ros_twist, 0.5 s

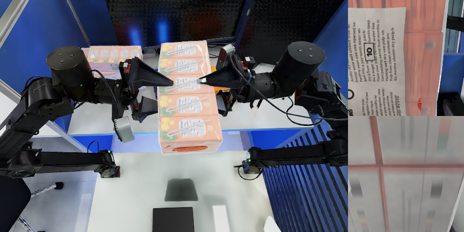R 45 -30 508, -7 100 -2, 0 -2 -100, 69. L 41 44 503, -11 -99 -2, 0 2 -100, 87. Camera -181 38 828, 47 -2 -88, -3 -100 1

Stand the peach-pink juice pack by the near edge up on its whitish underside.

right_twist: {linear: {x: 0.003, y: -0.001, z: 0.001}, angular: {x: 0.00, y: 0.00, z: -0.02}}
right_gripper: {position: 0.050}
left_twist: {linear: {x: -0.001, y: -0.035, z: -0.002}, angular: {x: 0.00, y: 0.00, z: 0.00}}
left_gripper: {position: 0.084}
